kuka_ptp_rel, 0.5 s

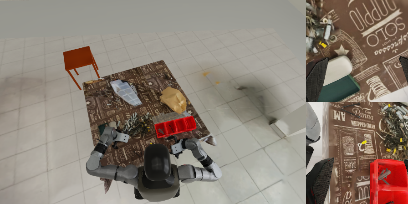R joints -4 -59 -14 -50 18 20 71, 177 -83 155, 18 75 -63, 86 19 47, 80. L joints -89 98 -81 -13 -19 8 -80, 230 232 128, -2 -13 -99, -97 23 -1, 81. Camera -95 29 1126, 53 -3 -85, -6 -100 0

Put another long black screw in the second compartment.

R: PTP_REL {A1 -46.17, A2 9.13, A3 45.16, A4 9.89, A5 -11.99, A6 1.56, A7 8.15}
R: GRIP(56.4)
L: PTP_REL {A1 2.28, A2 3.97, A3 -2.09, A4 9.24, A5 -1.67, A6 -11.20, A7 -1.17}
L: GRIP(82.1)
